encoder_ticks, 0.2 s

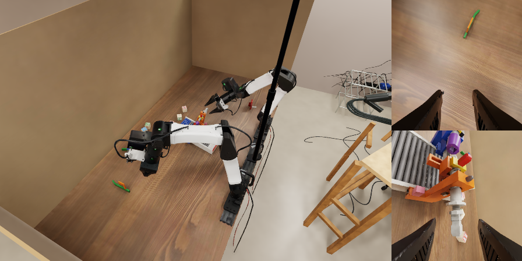R joints -1 74 29 10 -40 -88, 334 -147 148, 64 63 -44, 59 -4 80, 54. L joints 27 104 107 -73 0 3, 363 434 243, 31 14 -94, 41 -91 0, 36. Camera -65 832 1046, 31 -62 -72, -90 -44 0
2037,2891,2380,2163,1597,1049,54,2353,3231,3265,1213,2051,2081,36

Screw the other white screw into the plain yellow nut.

2044,2907,2284,2379,1628,1042,54,2353,3231,3265,1213,2051,2081,37
